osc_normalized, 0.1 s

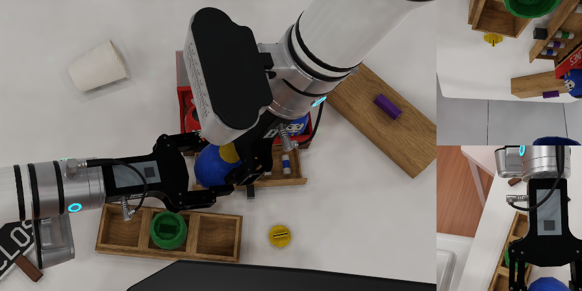R 296 -8 238, -5 34 -94, 99 17 0, 47. L 293 10 202, 16 -93 -34, 98 17 0, 52. Camera 105 21 764, 36 -3 -93, -8 -100 0

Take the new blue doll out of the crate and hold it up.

[0.000, 0.000, 0.000, 0.000, 0.000, 0.000, -1.00, 0.000, 0.000, 0.000, 0.000, 0.000, 0.000, 0.67]
